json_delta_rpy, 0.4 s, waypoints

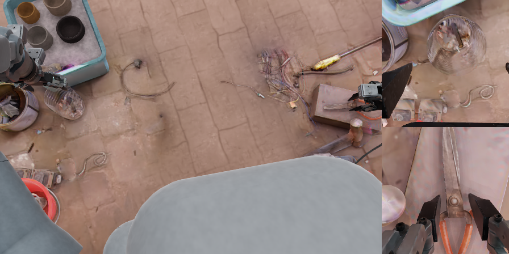R 319 -550 72, 4 33 -94, 99 -12 0, 34. L 495 394 195, 0 0 -100, -17 -99 0, 100. Camera 98 35 1189, 21 -4 -98, -17 -98 0

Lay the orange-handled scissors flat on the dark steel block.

{"right": {"position": {"x": 0.7, "y": 3.7, "z": 12.1}, "rotation": {"roll": 0.2, "pitch": 0.0, "yaw": 0.1}, "grip": 0.34}, "left": {"position": {"x": -0.2, "y": 0.2, "z": -0.1}, "rotation": {"roll": -0.1, "pitch": 0.0, "yaw": 0.0}, "grip": 1.00}}
